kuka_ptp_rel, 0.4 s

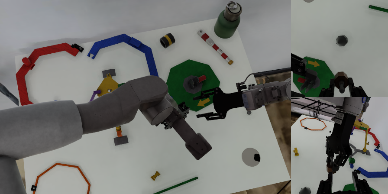R joints 91 74 -127 -96 51 -38 42, 359 -169 139, 10 93 -36, 96 -1 26, 43. L joints -105 8 118 -95 -27 9 -45, 343 -108 104, -1 -31 -95, -44 85 -28, 29. Camera 156 33 960, 31 -6 -95, -21 -98 0

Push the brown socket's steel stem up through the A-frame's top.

R: PTP_REL {A1 -0.18, A2 -0.57, A3 0.23, A4 -0.08, A5 -0.40, A6 0.27, A7 -0.71}
R: GRIP(43.5)
L: PTP_REL {A1 -0.85, A2 0.78, A3 -1.87, A4 3.44, A5 15.07, A6 -21.79, A7 -0.27}
L: GRIP(0.0)
